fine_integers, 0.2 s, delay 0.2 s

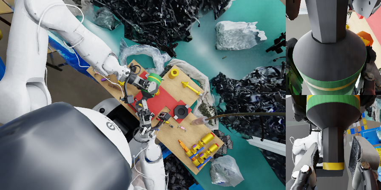R 262 -8 235, 62 78 8, -19 25 -95, 44. L 338 -8 220, 24 -92 -32, -20 28 -94, 80. Camera 241 -31 985, 6 6 -100, 69 -73 0
26229,-817,23459,-13173,7056,-2922,4393,33756,-808,22008,-4773,24456,-17834,7981

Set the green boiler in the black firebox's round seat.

26371,-723,23511,-13180,7047,-2932,4053,33783,-796,21990,-4779,24457,-17827,3986
